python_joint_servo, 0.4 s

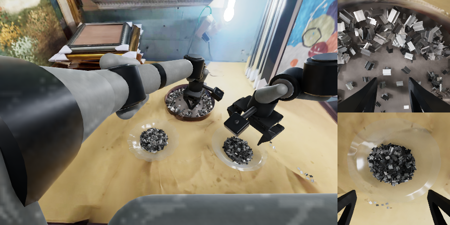R joints -79 73 -87 -128 -10 13 -67, 365 -177 118, -1 0 -100, 83 56 -1, 89. L joints -58 -5 -61 -50 -28 17 -76, 588 -52 18, 1 0 -100, -90 44 0, 39. Torso joints 520. Base. Camera 64 59 511, 69 -1 -72, -1 -100 1
right.servo_j([-1.385, 1.276, -1.519, -2.238, -0.167, 0.221, -1.172])
right.gripper.move(0.089)
left.servo_j([-1.014, -0.080, -1.072, -0.876, -0.483, 0.300, -1.323])
left.gripper.move(0.039)
torso.move(0.520)
base.move(0.000, 0.000, 0.000)

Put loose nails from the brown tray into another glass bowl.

right.gripper.move(0.090)
left.servo_j([-1.014, -0.079, -1.072, -0.877, -0.483, 0.300, -1.323])
left.gripper.move(0.013)
